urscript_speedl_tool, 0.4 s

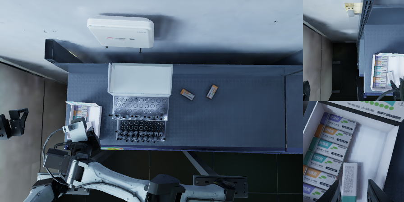R -257 843 -47, -11 82 56, 97 -4 24, 31. L -407 598 15, 0 89 46, 100 0 0, 98. Camera 900, -2 100 8, 100 2 0

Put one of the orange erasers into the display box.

speedl(in_tool([-0.097, 0.054, -0.147, 0.12, -0.04, -0.20]), a=5) # right
rq_move(128) # right
speedl(in_tool([0.000, 0.000, 0.000, 0.00, 0.00, 0.00]), a=5) # left
rq_move(0) # left
